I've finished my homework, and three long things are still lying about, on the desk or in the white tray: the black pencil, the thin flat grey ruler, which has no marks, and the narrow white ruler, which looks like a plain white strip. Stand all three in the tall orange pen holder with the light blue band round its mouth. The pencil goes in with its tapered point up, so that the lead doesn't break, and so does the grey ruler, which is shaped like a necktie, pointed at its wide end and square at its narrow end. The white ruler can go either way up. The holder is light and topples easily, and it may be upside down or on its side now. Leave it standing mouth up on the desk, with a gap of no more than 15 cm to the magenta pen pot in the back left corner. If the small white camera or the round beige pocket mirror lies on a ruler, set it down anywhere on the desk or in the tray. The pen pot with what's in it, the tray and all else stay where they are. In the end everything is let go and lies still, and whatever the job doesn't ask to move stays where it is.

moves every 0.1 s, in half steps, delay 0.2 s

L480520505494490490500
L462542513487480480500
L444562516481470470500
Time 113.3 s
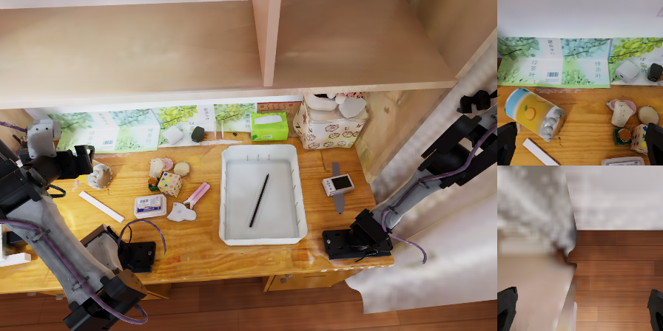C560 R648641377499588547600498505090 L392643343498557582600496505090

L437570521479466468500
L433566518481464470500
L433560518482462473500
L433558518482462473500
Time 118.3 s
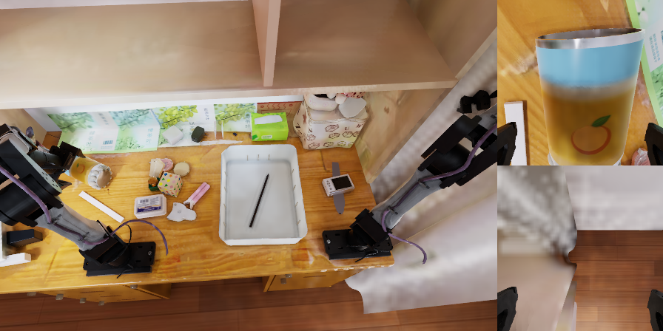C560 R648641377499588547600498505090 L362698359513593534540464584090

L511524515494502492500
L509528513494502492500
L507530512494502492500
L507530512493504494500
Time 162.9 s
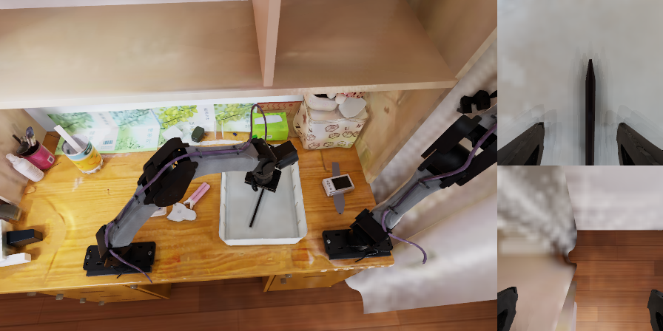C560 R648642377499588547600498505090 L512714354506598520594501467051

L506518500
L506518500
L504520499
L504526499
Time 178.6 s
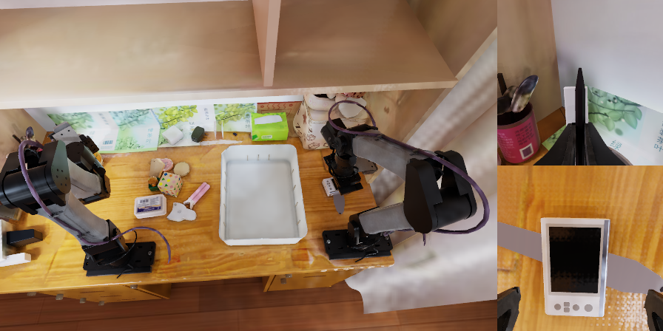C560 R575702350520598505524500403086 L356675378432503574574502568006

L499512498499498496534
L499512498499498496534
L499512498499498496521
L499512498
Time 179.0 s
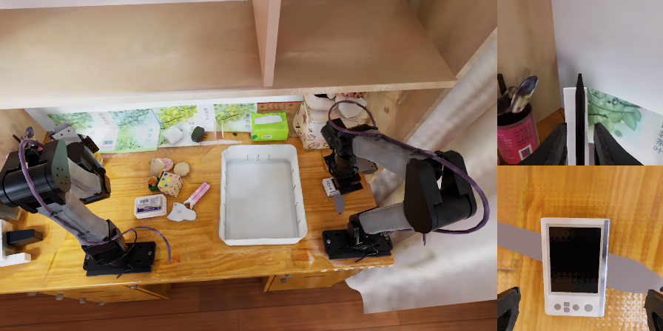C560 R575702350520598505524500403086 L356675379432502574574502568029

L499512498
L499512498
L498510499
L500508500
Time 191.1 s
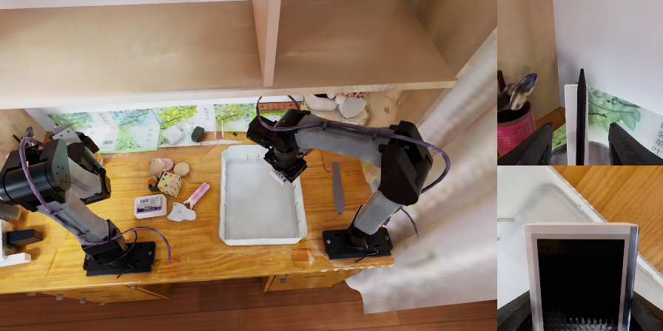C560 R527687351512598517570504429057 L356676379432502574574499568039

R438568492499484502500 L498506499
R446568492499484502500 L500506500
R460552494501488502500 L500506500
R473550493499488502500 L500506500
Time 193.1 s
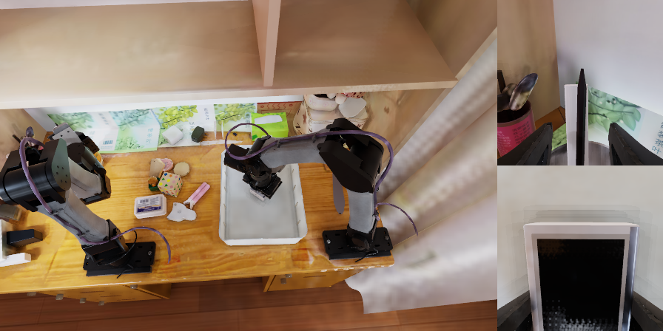C560 R513712350511598517579502439057 L356676378432502573573499568039

R507514487499496498518 L500506500
R507514487497496495511 L500506500
R507514487497496495500 L500506500
R507514487497496495500 L500506500
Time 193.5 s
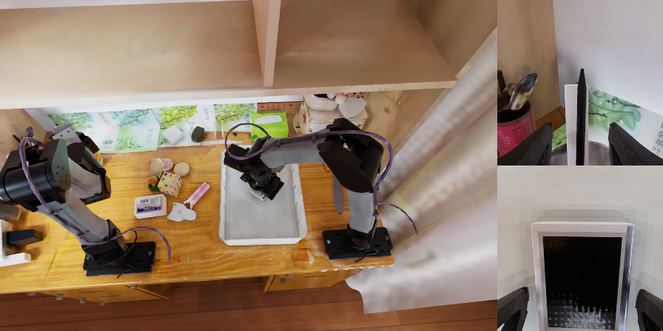C560 R513712350511598517579502439074 L356676378432502573573499568039

R507514487497496495500 L500506500
R507514487497496495500 L498506499
R507514487 L500506500
R507512487 L500506500
R506508491 L500506500
R503504495 L498506499
L500506500
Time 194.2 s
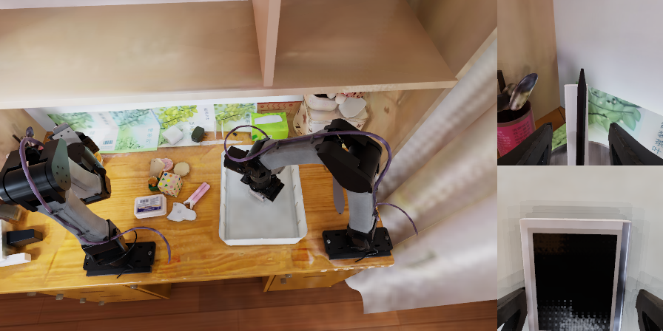C560 R513713349513598517580500440074 L356676378432502573573499568039

L500506500
L500506500
R501504498 L500506500
R501502498 L500506500
L500506500
L500506500
L500506500
R501470498 L500506500
R501438498 L500506500
R507402504501492504500 L500506500
R510368511504484509500 L498506499
R544358522505474512500 L498506499
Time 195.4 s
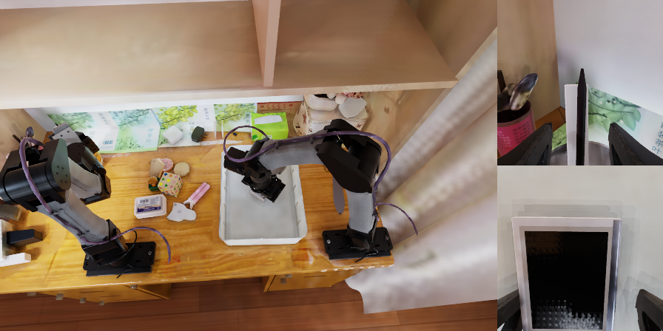C560 R514710348515598516581497441074 L356676378432502573573499568039

R572362531504468509500 L500506500
R596402535501470502500 L500506500
R603442527499472498500 L500506500
R599472517497472495500 L500506500
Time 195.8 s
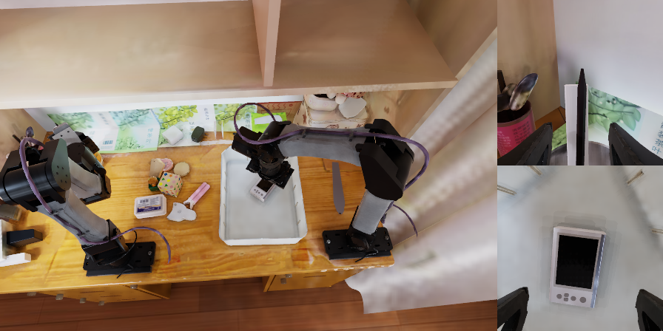C560 R519692352506598521586505450074 L356676378432502573573499568039

R568484509497478497500 L500506500
R562484514499478502500 L500506500
R564486517501480504500 L500506500
R578490518501480504500 L500506500
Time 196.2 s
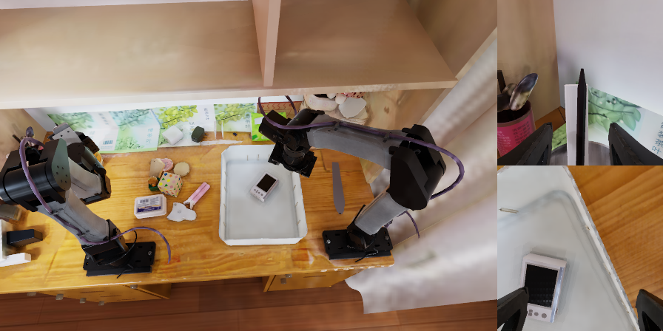C560 R534688356507598520591501459074 L356676378432502573573499568039

R557486519503484505500 L500506500
R551490517505482505500 L500506500
R555496518505480505500 L500506500
R572502517503480505500 L500506500
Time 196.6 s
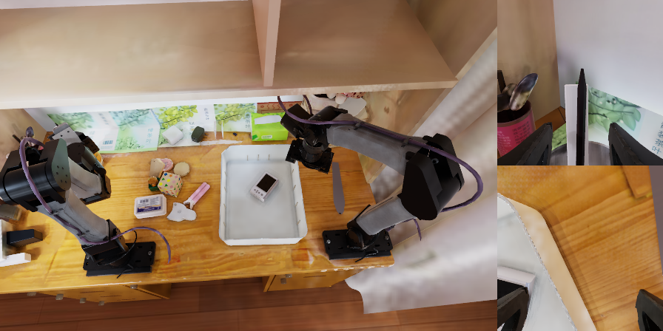C560 R547688358508598518594499466074 L356676378432502573573499568039

R555496518506484508500 L500506500
R549502517506480508500 L500506500
R551512517507478506500 L500506500
R563520519507478506500 L500506500
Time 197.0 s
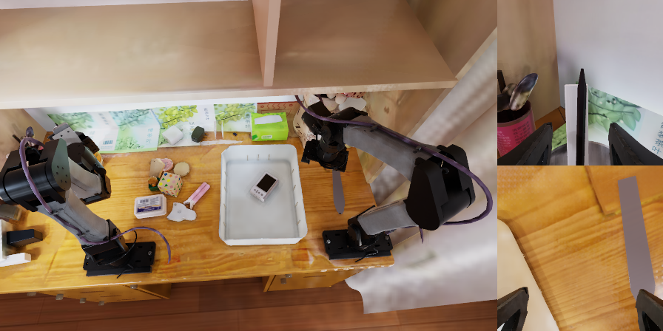C560 R558690358508598517595497470074 L356676378432502573573499568039

R545510518509482506500 L500506500
R538512520511476507500 L500506500
R533516523513474507500 L500506500
R540522521511476507500 L500506500
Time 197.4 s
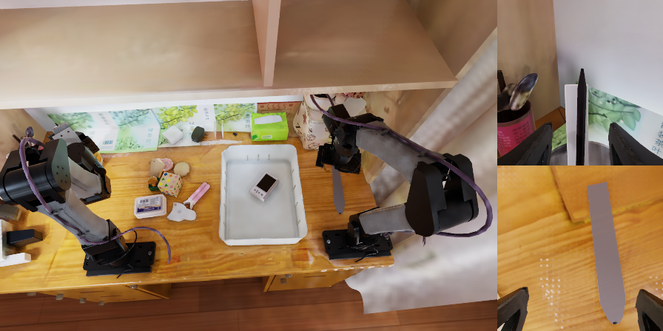C560 R569694358508599514597496476074 L356676378432502573573499568039

R533516523511480507500 L500506500
R514514526513482507500 L500506500
R502514525514484508500 L500506500
R496516522513488507500 L500506500
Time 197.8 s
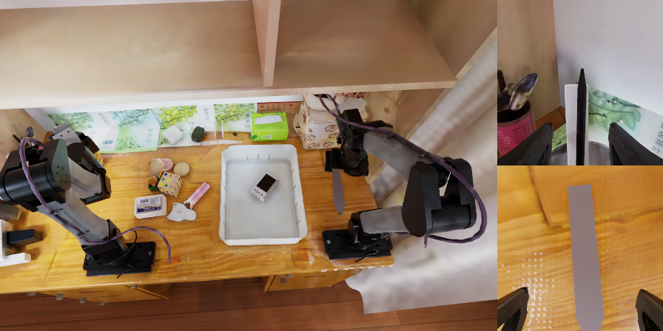C560 R577700358506599514599496486074 L356676378432502573573499568039

R497514520511492507500 L500506500
R496510524511496507500 L500506500
R496510522511498507500 L500506500
R497510520511498507500 L500506500
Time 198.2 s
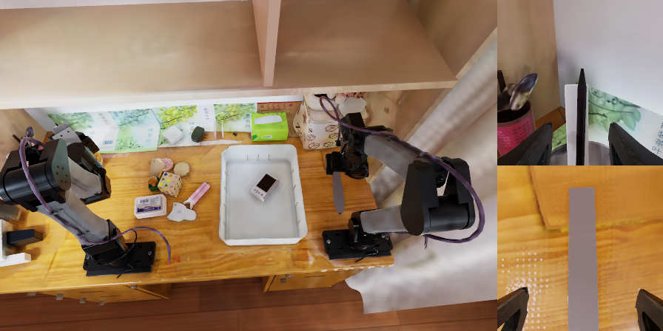C560 R577703359504599515600497492074 L356676378432502573573499568039

R497512518511498507500 L500506500
R497506518509500506500 L500506500
R497500520509500506500 L500506500
R497494520509502506500 L500506500
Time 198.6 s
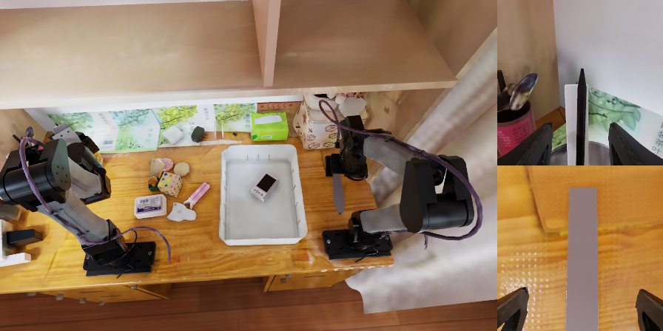C560 R577706359504599516600497493074 L356676378432502573573499568039

R495492519509502506500 L500506500
R495492517509502506500 L500506500
R495492517509502506500 L500506500
R495492517509502506500 L500506500
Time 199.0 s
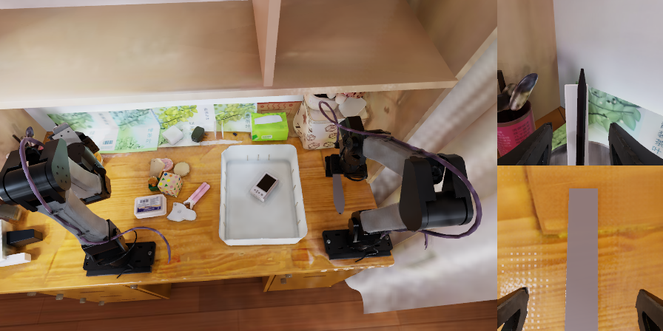C560 R577707359504599516600497493074 L356676378432502573573499568039

R496492515509502506500 L500506500
R496492515509502506500 L500506500
R496492514507502506500 L500506500
R497492512507502504500 L500506500
R497492512507502504500 L500506500
R497492512507502504500 L500506500
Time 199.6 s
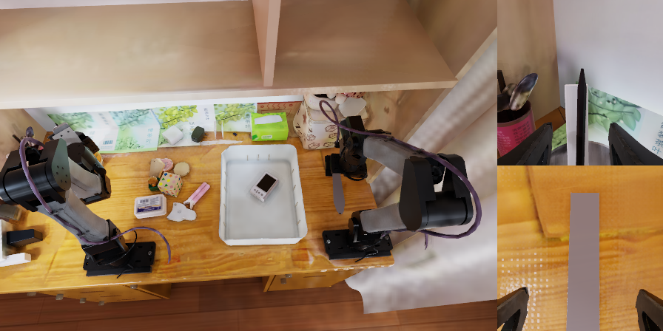C560 R577706360503599517600498493074 L356676378432502573573499568039

R497492510507502504500 L500506500
R497494510505502503500 L500506500
R497494510505500503500 L500506500
R497492510505500503500 L500506500
R497492510505502503500 L500506500
R497494510505502503500 L500506500
R497492510505502503500 L500506500
R497492510505502503500 L500506500
R497492510505502503500 L500506500
R497494510505502503500 L500506500
R497492510505502503500 L500506500
R497492510505502503500 L500506500
R497494510505502503500 L500506500
R499498510505502503500 L500506500
R500504508505504503500 L500506500
R500508506505504503500 L500506500
R501514504503504503500 L500506500
R501516504503504503500 L500506500
R500514506503504503500 L500506500
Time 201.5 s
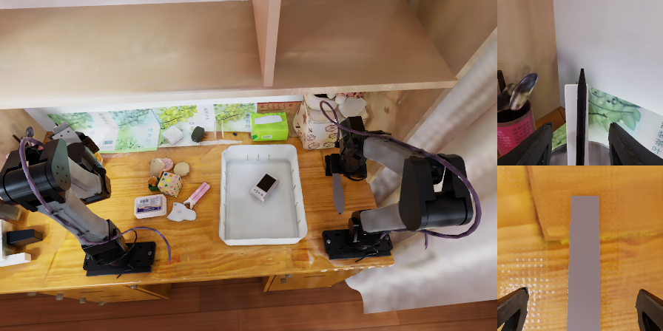C560 R577708360502598518600499493074 L356676378432502573573499568039

R500514506505504503500 L500506500
R500514506505506503500 L500506500
R500512506503506503500 L500506500
R500514508503504503500 L500506500
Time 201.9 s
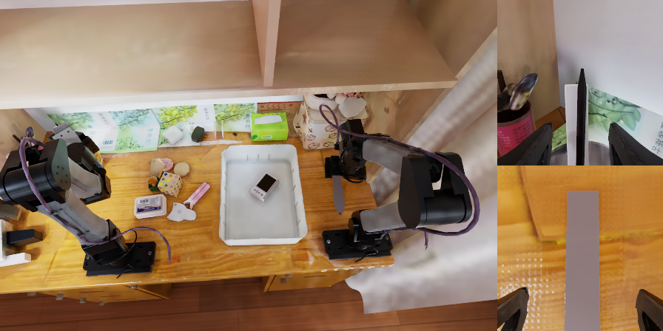C560 R578710359502598518600499492074 L356676378432502573573499568039

R499514510503504503500 L500506500
R500514508503504503500 L500506500
R498514508503504503500 L500506500
R498514508505504503500 L500506500
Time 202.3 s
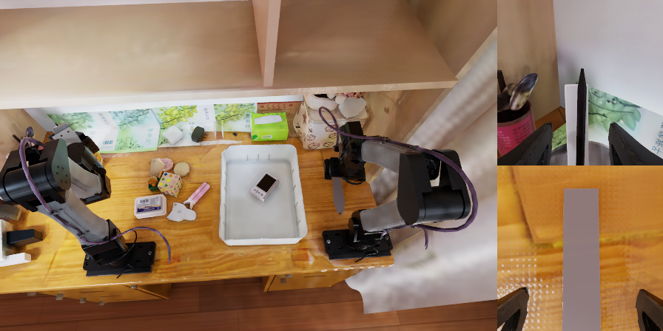C560 R578713359502598518600499492074 L356676378432502573573499568039

R498514508505504503500 L500506500
R498514508505504503500 L500506500
R498516508503504503500 L500506500
R498514508503504503500 L500506500
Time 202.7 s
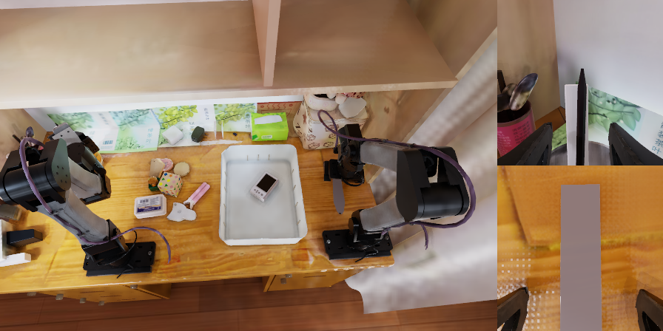C560 R578715359502598518600499492074 L356676378432502573573499568039

R500500500500500500500 L500506500
R500500500 L500506500
L500506500
L500506500
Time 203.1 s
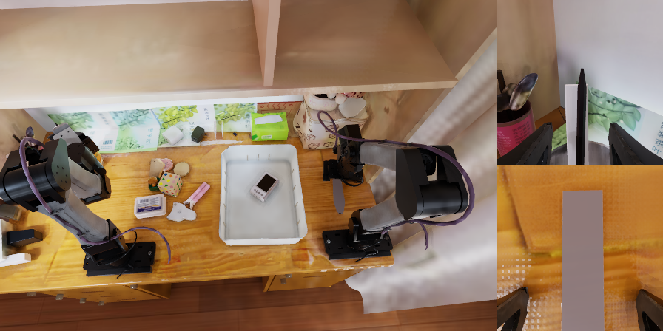C560 R577715360502598519600500492074 L356676378432502573573499568039

R502504501 L500506500
R502508501 L500506500
R502508501500502500495 L500506500
R502508499500502500495 L500506500
R502508499500502500495 L500506500
R505508497499502498495 L500506500
R503508497499500498495 L500506500
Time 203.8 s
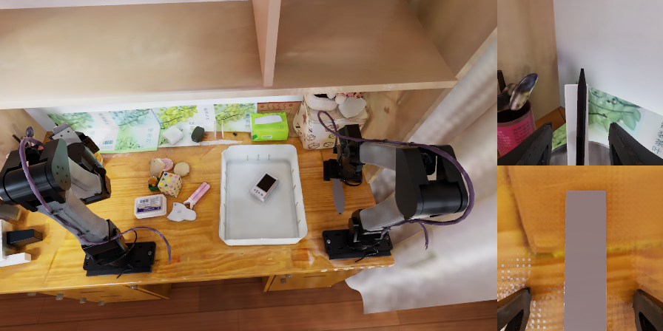C560 R577715360501598519600501492070 L356676378432502573573499568039

R503508497499500498495 L500506500
R503508495499502498495 L500506500
R505508495499502498495 L500506500
R505508495499502498495 L500506500
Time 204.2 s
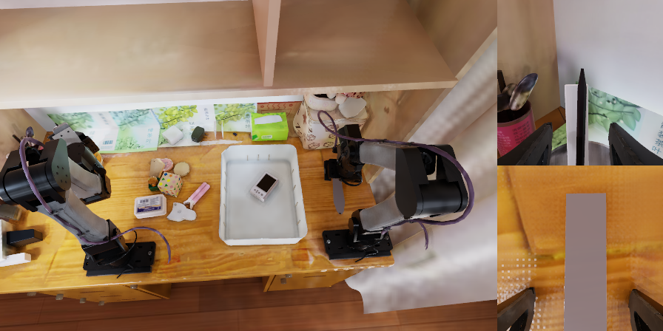C560 R577715361501598520600501492063 L356676378432502573573499568039

R506508493499502498495 L500506500
R504508493499502498495 L500506500
R504508493499502498495 L500506500
R504508493499502498495 L500506500
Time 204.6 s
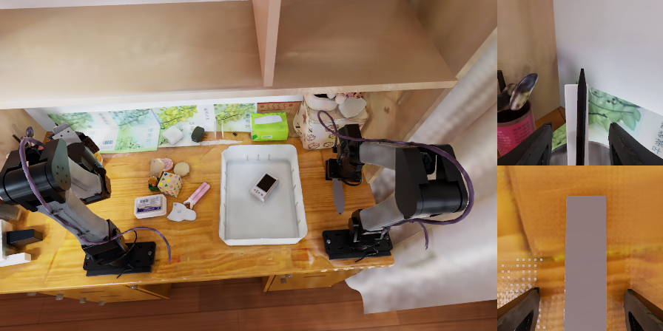C560 R577715361501598520600501492057 L356676378432502573573499568039

R506508491497502497495 L500506500
R506508491497502497495 L500506500
R506508491497502497495 L500506500
R506508491497502497495 L500506500
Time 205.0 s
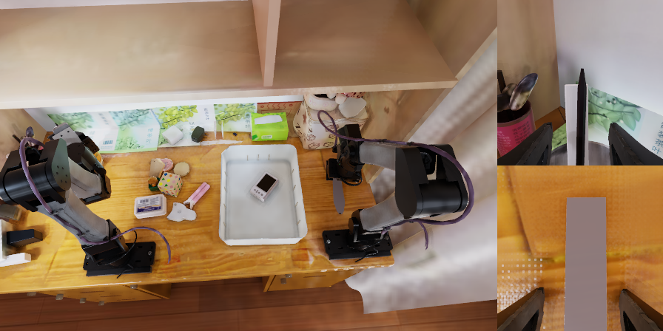C560 R577715361501598520600501492049 L356676378432502573573499568039

R504508491497502497495 L500506500
R504508491497502497495 L500506500
R504508491497502497495 L500506500
R507508489497502497495 L500506500
